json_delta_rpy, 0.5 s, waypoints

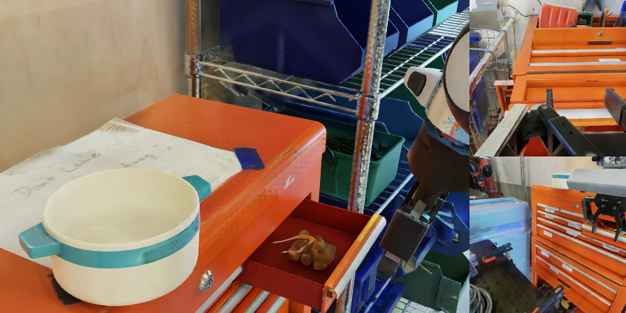R 521 -127 236, 28 3 -96, -9 100 0, 59. Camera 346 432 619, 53 -74 -43, -81 -58 0

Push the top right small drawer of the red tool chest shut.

{"arm": {"position": {"x": 60.1, "y": 7.3, "z": -17.7}, "rotation": {"roll": 0.2, "pitch": -5.5, "yaw": 0.4}, "grip": 0.65}}
